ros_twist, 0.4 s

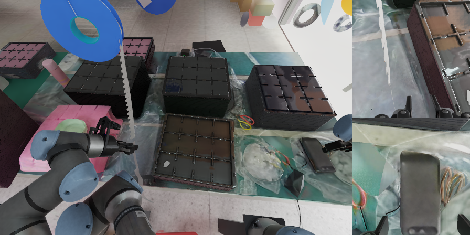R 346 -622 119, 8 1 -100, 12 -99 0, 87. L 281 234 159, 35 -40 -85, -34 -90 28, 27. Camera 66 1 750, 53 9 -84, 9 -99 -4

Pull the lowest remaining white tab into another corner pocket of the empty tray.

right_twist: {linear: {x: 0.000, y: 0.000, z: 0.000}, angular: {x: 0.00, y: 0.00, z: 0.00}}
right_gripper: {position: 0.088}
left_twist: {linear: {x: 0.000, y: 0.004, z: 0.000}, angular: {x: 0.00, y: 0.01, z: 0.00}}
left_gripper: {position: 0.027}
